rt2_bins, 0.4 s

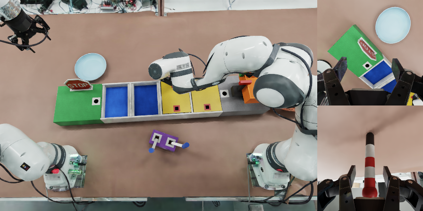R 534 -85 95, 61 -34 -71, 49 87 -1, 54. L 434 512 391, 0 0 -100, 78 -63 0, 75. Camera -80 9 1036, 34 2 -94, -1 -100 -2

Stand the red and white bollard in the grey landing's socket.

0 128 129 128 128 129 129 254 128 128 128 128 128 128 29
